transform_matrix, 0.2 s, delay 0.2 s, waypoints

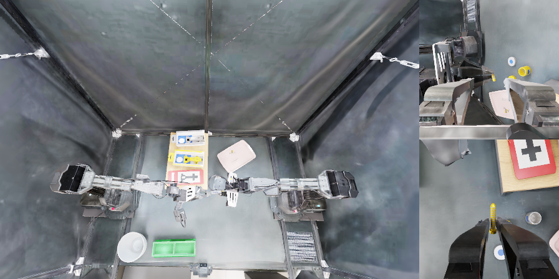R 18 -71 188, 3 55 -83, 100 -9 -2, 6. L -8 1 243, 0 -81 -59, 0 59 -81, 45. Camera -164 1 1135, 44 -2 -90, 1 -100 3
right matrix: 0.085 0.996 0.027 0.018 0.828 -0.086 0.554 -0.071 0.554 -0.025 -0.832 0.188; gripper: 0.006
left matrix: -1.000 0.002 0.004 -0.008 -0.002 0.588 -0.809 0.001 -0.004 -0.809 -0.588 0.243; gripper: 0.045

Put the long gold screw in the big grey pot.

right matrix: 0.008 1.000 0.000 -0.003 0.799 -0.006 0.601 -0.056 0.601 -0.005 -0.799 0.208; gripper: 0.000
left matrix: -1.000 0.001 0.004 -0.008 -0.003 0.594 -0.804 0.002 -0.004 -0.804 -0.594 0.243; gripper: 0.044
